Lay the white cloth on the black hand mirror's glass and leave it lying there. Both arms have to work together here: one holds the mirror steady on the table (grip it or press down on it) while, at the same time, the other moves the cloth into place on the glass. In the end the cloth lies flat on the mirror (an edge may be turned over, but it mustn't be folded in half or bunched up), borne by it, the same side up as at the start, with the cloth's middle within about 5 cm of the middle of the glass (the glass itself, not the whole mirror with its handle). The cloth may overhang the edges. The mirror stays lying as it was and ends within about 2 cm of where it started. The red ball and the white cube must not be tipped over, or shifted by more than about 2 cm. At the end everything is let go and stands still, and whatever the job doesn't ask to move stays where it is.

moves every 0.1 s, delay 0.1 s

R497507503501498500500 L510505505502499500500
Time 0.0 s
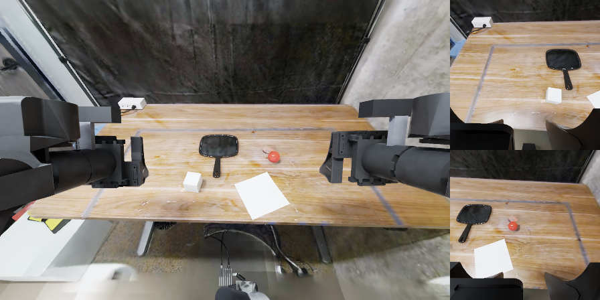C546 R566577309499564577600500501074 L439581310499567574600502500074

R494515507502496500500 L520510510504499500500
R490524510503494501491 L530517515505498500493
R487534510502492501491 L534525516505497500493
R485536511503491501500 L532528518506494500500
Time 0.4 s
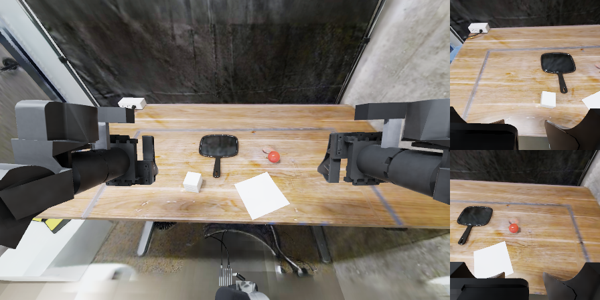C546 R564583312496562579600501505064 L450583314501562578600502497066

R484534514505490501496 L531529521506493500500
R483532517506490501492 L530529523506492500495
R483532518506489501500 L530527524507492500495
R487525515505491500500 L520521518506493500500
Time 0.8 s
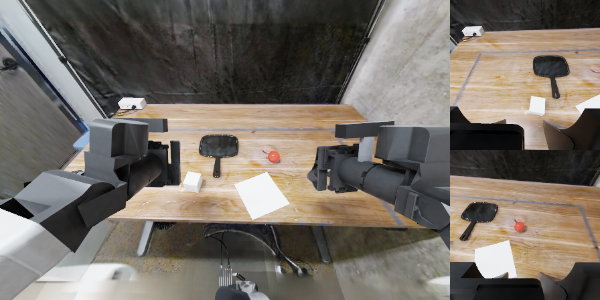C546 R561591315489558581599501512060 L460589319499558582600503499061

R487529514504491500492 L520521517506493500500
R486532514504491500493 L523522517507493500500
R483538515504490501500 L531527519507494500500
R486533511502492500500 L524526513504495500500
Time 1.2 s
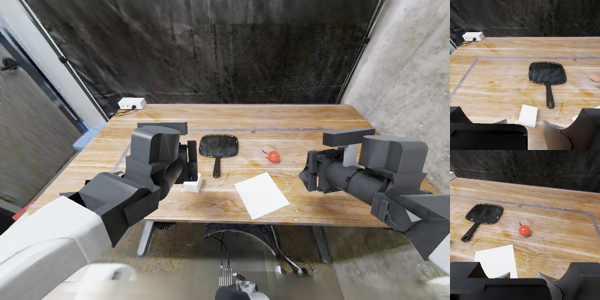C546 R557600320482554583598501520053 L471594325497551586600502502062

R486532510503492500494 L521526514504494501493
R486529512505491500494 L522523515506493501493
R484535514505490501500 L529526518507494501500
R487532509502492500500 L524523512505496500505
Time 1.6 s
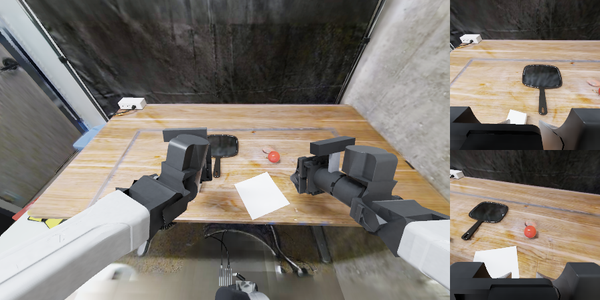C546 R554606323477550584597501526047 L478600329494547588600503505057

R487530507502492500495 L520523515506495500494
R487525507504492500495 L519522519509494499494
R487526508504492501500 L523527521509494500500
R490526503502493500500 L520525515507496500500
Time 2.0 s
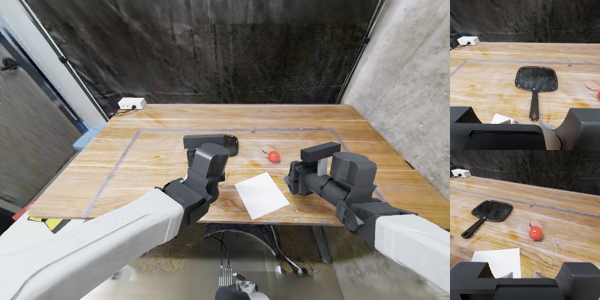C546 R551612327472546584595501531042 L486607334492542591600503508050

R492523501500494500500 L512520514507496500500
R493518500501495500500 L505514516508495498500
R493517499500496500500 L503515515508496499500
R494519497499496500500 L502520512506497500500
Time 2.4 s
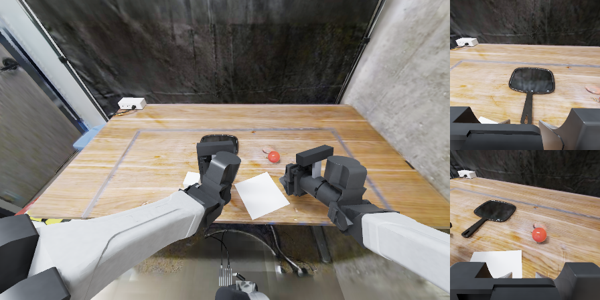C546 R550615329469543584594500535042 L489612338490536593599501511050

R495520495498497499500 L500518508504497501500
R496519494497497499500 L498517505503498502495
R496518492496498499500 L496518503502498503495
R497518492496498499500 L496520502501498503500
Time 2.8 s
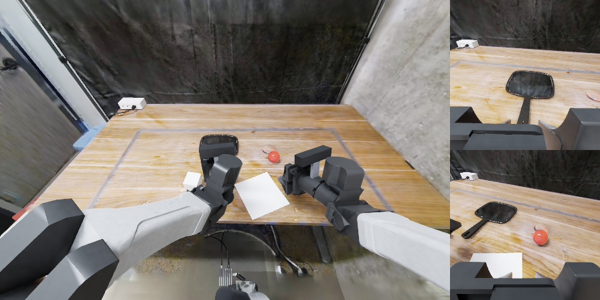C546 R549615330468542585593500536042 L491613342489530595599497512044

R497518492496498499500 L495523501500498504500
R498518492496498499500 L494525500499498504500
R498518491495498499500 L493523499498498504500
R498519491495498500500 L493520497498499504500
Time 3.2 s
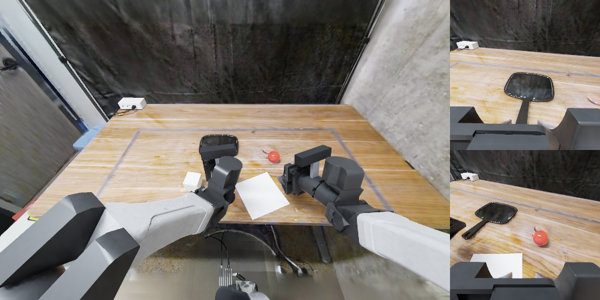C546 R549615330467542585593499536042 L491616343489528595599497513045

R498519491495498500500 L493518496498499504500
R498519491495498500500 L494518495497499504500
R498519491495499499500 L493519494496499505500
R499519491495499499500 L493520494496499505500
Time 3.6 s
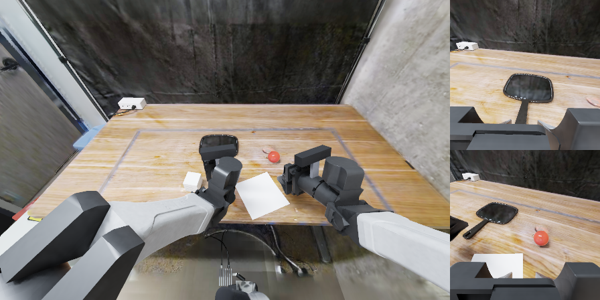C546 R549615330467542585593499537042 L492615344489526596599496513045

R499519491495499499500 L493520494496499505500
R499519491495499499500 L493520494496499505500
R499519491495499499500 L493520494496499505500
R499519491495499499500 L493520494496499505500
R499517492495499499500 L494519494496499505500
R499512495497499500500 L495512496497499503500
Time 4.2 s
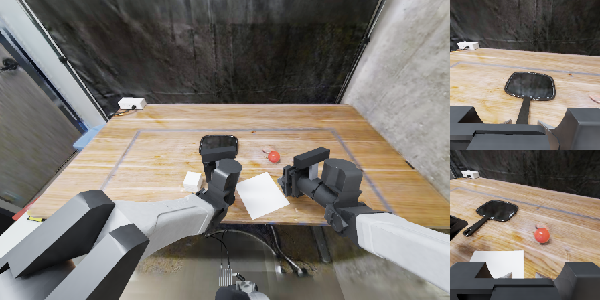C546 R549619328467545583593500537042 L490620343487529595599500514045

R499505498 L498504498
R499502499
hold
hold
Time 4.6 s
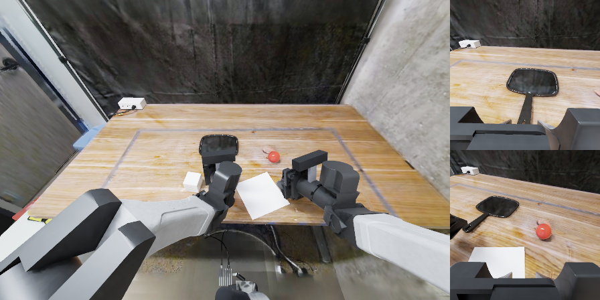C546 R548620328466545583593500537042 L490620342486529595599501514045

hold
R498507502 L499506504
R496514504500501500500 L498512508
R495520506 L499518511
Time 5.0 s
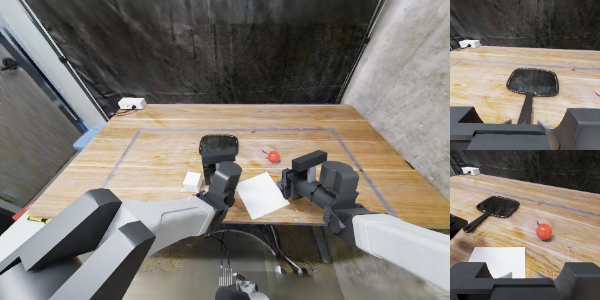C546 R547623328466546582592501538042 L490623343486530594599502514045

R495522506 L500520514
R499515506 L501513514
R501508507503503500500 L504506514503502497500
R502504506503503500500 L507499513505503496500
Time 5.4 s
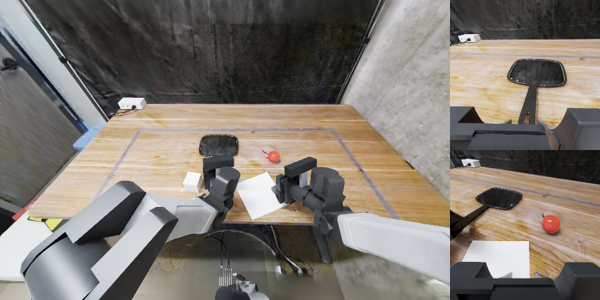C546 R546630328465547581592501539042 L488631343484532593599505515045

R502503506503503500500 L508497512505503496500
R502506505502503500500 L507499510504502497500
R502507503 L506501508503502497500
R501508503 L505503507503502497500
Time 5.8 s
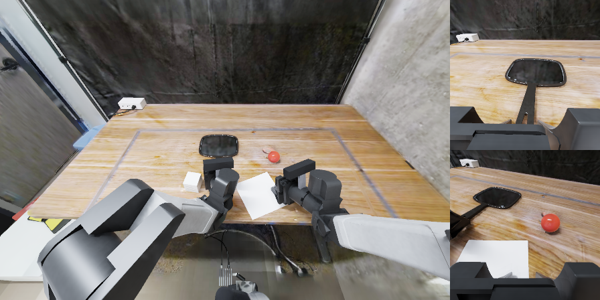C546 R546632329465546582592500539042 L488632345485530594599503515045

R501508502 L505506507502502498500
R502508500499502501482 L504505505501504499500
R503508498498502500482 L503505504500507499500
R503508497497502500468 L503505503499510500491
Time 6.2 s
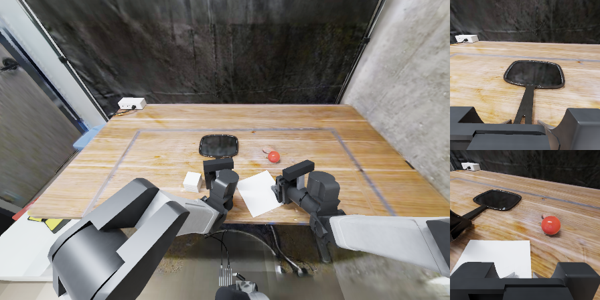C546 R546632331465542584592499539015 L489632346487528595599501513045

R504509496496503500484 L502505502499511500491
R503503496494503504487 L501505501498511501492
R503497495492503509493 L501505500498510501500
R501487495489502516493 L502505500498510501491
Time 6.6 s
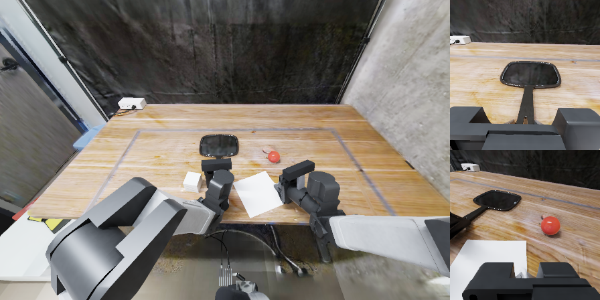C546 R546632331465542583592501539007 L490632347495527596600500505030

R499478495487501522493 L500505499497509501495
R497468497487501525493 L500505499497508501488
R494460499488501527493 L500505498497506502489
R492458499489500528493 L500505498497505502490
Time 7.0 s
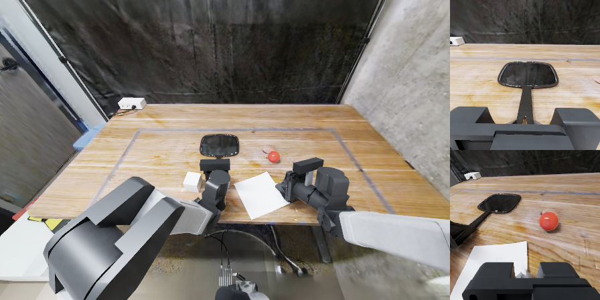C546 R546627329457544579590523536007 L490632347499526596600499501028

R491460498488500529493 L501505498496505501490
R492463496488500529493 L501504498496504501490
R491463496487500529493 L501504497496504502490
R491461496488500529493 L501503497496504502490
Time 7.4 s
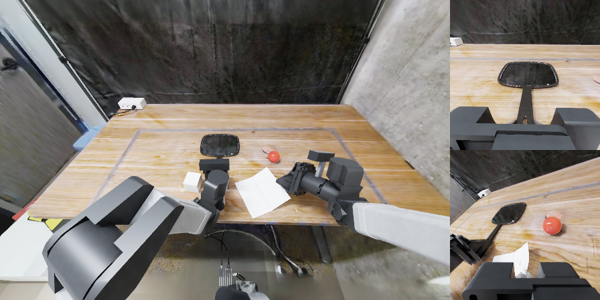C546 R545620329447540575581550531007 L489632347500526596600499500028

R491458498489500529493 L501502497496504501490
R492457499490500529493 L501501497496504501490
R492457499490500528493 L501501497497504501490
R493456500490500528493 L501501496497503502490
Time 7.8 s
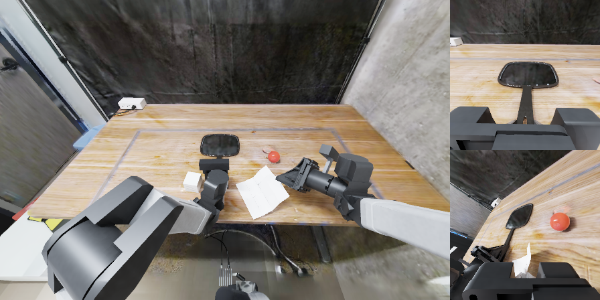C546 R542612327436532570562575522007 L489632347500526596600499500028

R494455502491501528493 L501501496497503501490
R495453503492501528493 L501501496497503501490
R496453504492501528493 L501501496497503502490
R497453504492501528493 L501501496497503502490
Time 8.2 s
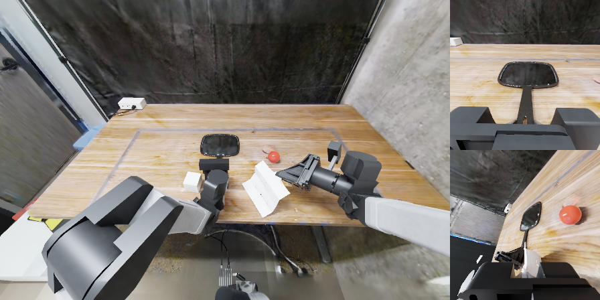C546 R540603327430522568541590513007 L489632347500526596600499500028

R498453504492501528493 L501501496497503501490
R498455504491500527493 L501501496497503501490
R499458504491500526493 L501501496497503502490
R496458510490500526493 L501501496497503502490
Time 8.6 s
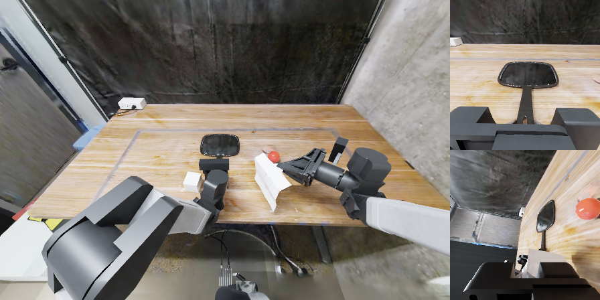C546 R538593327426510567518598505007 L489632347500526596600499500028

R493456516490500526493 L501501496497503501490
R487459528493500520493 L501501496497503501490
R482462537497499513493 L501501496497503502490
R480467539499500508493 L501501496497503502490
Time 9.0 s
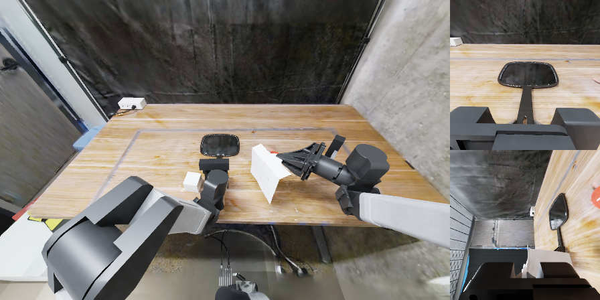C546 R535586333424502565501600498007 L489632347500526596600499500028

R481474541499501505493 L501501496497503501490
R482482542497502504493 L501501496497503501490
R480488544496502503493 L501501496497503502490
R486493533495503502493 L501501496497503502490
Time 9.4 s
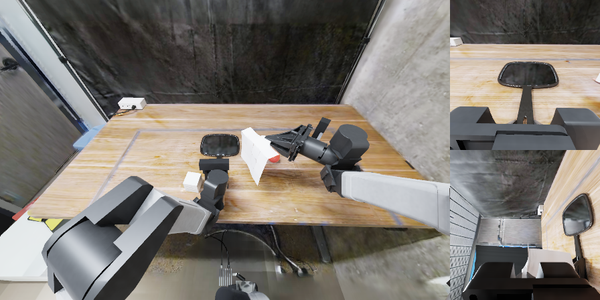C546 R527579346422498563499600502007 L489632347500526596600499500028

R483495531495503501493 L501501496497503501490
R479495532496502500493 L501501496497503501490
R473494538497502499493 L501501496497503501490
R479496529497502499493 L501501496497503502490
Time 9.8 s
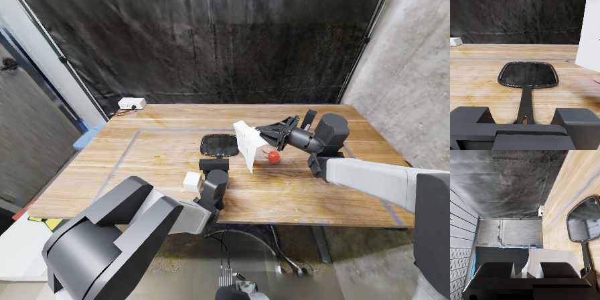C546 R519578354421498562499600501007 L489632347500526596600499500028

R477499526497502498493 L501501496497503502490
R475501527498502497493 L501501497497503501490
R478500527498503497493 L501501497497503501490
R473502525498502497493 L502501497497503501490
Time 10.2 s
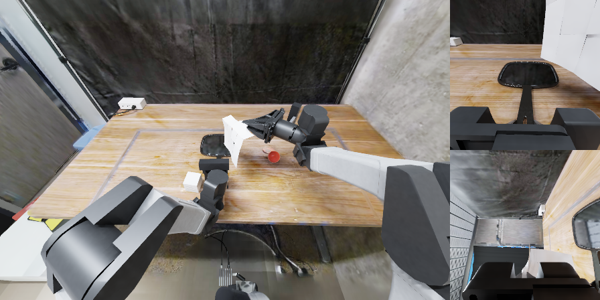C546 R510578360421500561501600501007 L489632347501527596600499500028

R468504523499502496493 L502501497497503501490
R467503524499502496493 L502501497497503501490
R464506522499502495493 L502501497497503502490
R463507520499502495493 L502501497497503501490
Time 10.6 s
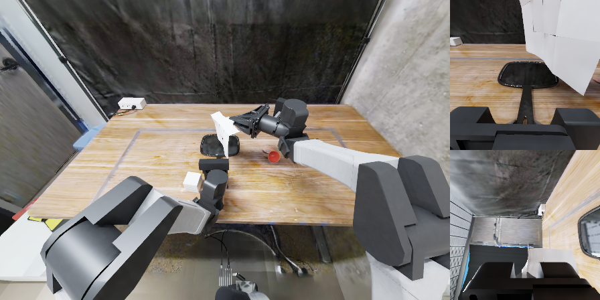C546 R500578365419501559503600503007 L489632347501527596600499500028

R461508520500502494493 L502501497497503501490
R473507516499503495493 L502501497497503502490
R472509513499503495493 L502501497497503501490
R471510511499503495493 L502501497497503501490
